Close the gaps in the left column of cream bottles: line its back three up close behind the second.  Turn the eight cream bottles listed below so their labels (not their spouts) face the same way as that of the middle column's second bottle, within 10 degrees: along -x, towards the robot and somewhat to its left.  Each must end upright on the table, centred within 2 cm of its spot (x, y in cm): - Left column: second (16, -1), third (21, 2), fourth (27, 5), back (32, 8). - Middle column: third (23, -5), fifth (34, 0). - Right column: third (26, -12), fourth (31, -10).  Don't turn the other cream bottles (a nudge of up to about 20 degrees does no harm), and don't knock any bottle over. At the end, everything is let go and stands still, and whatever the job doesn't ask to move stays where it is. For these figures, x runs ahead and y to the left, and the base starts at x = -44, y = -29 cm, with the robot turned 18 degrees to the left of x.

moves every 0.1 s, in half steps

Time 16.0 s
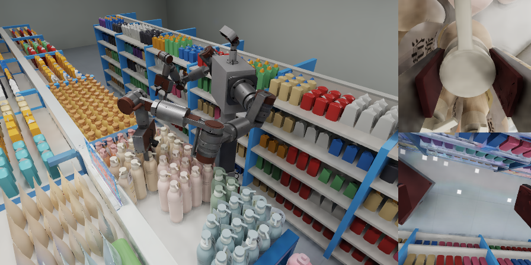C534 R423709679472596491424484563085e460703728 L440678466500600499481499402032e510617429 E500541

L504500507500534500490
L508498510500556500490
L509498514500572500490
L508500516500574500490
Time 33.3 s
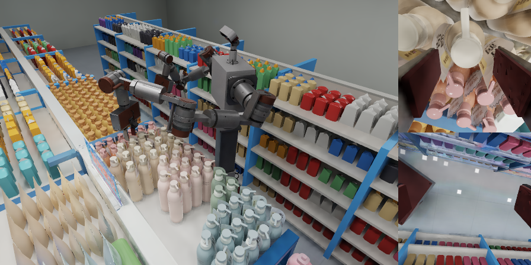C534 R423709679472596491424484563085e460703728 L414671494500600499459499409042e486611460 E500541

hold
L502514500
L502530500502498500500
L500540498
L500546498
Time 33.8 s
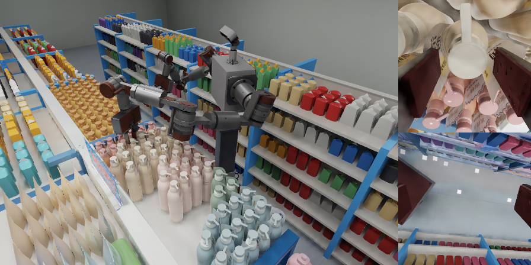C534 R423709679472596491424484563085e460703728 L414676494500600500459500409042e486613459 E500541

L500532500
L500518500
L500510500500500498480
L500508500500500498480
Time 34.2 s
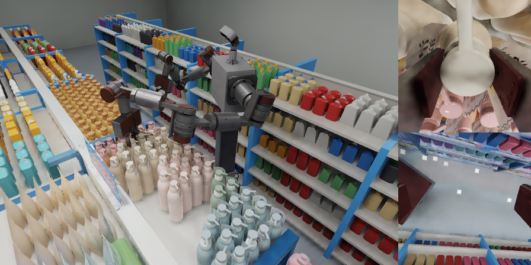C534 R423709679472596491424484563085e460703728 L414680494500600500460500409033e486615458 E500541

L500490500500500500490
L500472500500500500490
L502482500500500500491
L500494502
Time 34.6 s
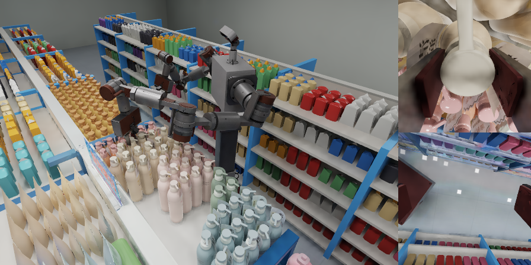C534 R423709679472596491424484563085e460703728 L415678494501600500460500409032e486614458 E500541

hold
hold
hold
L500500500500520500490
L500498500498538500490
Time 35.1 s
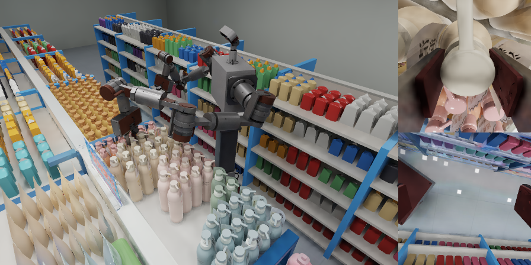C534 R423709679472596491424484563085e460703728 L415678494501600500453500411032e486614458 E500541

L500498500498558500490
L500500500500576500490
L500500500500580500490
L500500500500580500490
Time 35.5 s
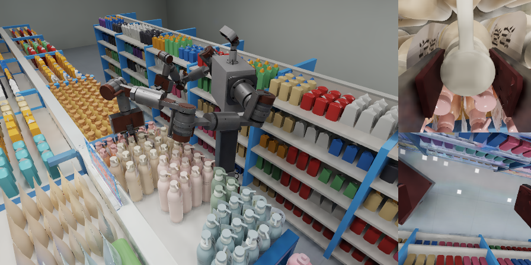C534 R423709679472596491424484563085e460703728 L415678494500600499411500455032e486615459 E500541

L500504500500562500490
L500508500500544500490
L500514500500522500490
L500520500
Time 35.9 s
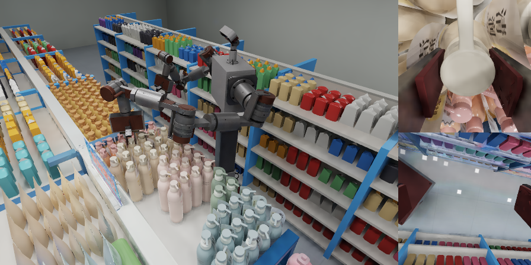C534 R423709679472596491424484563085e460703728 L415680494500600499402500481032e486616458 E500541

L500514500500500500514
L500506500500500500510
hold
hold
